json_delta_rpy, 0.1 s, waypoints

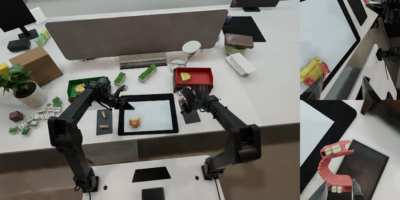R 362 -248 82, 46 22 -86, 49 -87 4, 33. L 332 83 158, -14 -78 -61, -48 -49 73, 52. Camera -86 -1 887, 53 -3 -84, -9 -100 -2

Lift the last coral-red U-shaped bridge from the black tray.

{"right": {"position": {"x": -6.7, "y": 46.1, "z": 28.3}, "rotation": {"roll": 4.2, "pitch": -16.4, "yaw": 8.6}, "grip": 0.32}, "left": {"position": {"x": 7.8, "y": -22.8, "z": 17.7}, "rotation": {"roll": 1.1, "pitch": 17.8, "yaw": 10.5}}}
